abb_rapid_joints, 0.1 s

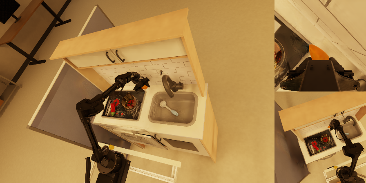R joints -6 33 -5 3 50 -54, 419 -41 57, 18 2 -98, 70 -70 12, 32. Camera 16 -499 744, 40 54 -74, 29 -84 -46
MoveAbsJ [-5.9,33.1,-4.5,2.6,49.9,-53.7], vmax, fine, tool0;
g_MoveTo 31.8;

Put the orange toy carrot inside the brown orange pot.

MoveAbsJ [-5.9,31.9,-4.3,2.7,50.3,-53.8], vmax, fine, tool0;
g_MoveTo 17.9;
